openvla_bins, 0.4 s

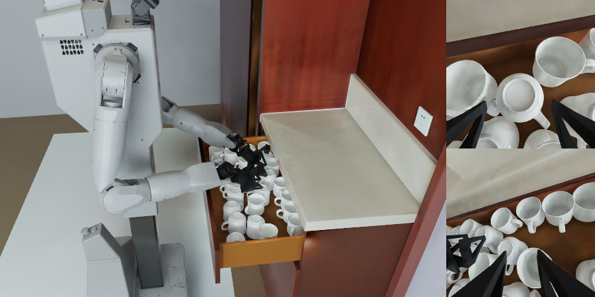R 158 152 1819, 74 27 62, 12 85 -51, 39. L 203 102 2044, 70 61 38, -8 59 -80, 80. Base. Camera 1342, 0 -83 -56

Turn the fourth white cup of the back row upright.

93 69 133 203 133 124 114 128 130 126 128 128 128 228 128 128 128
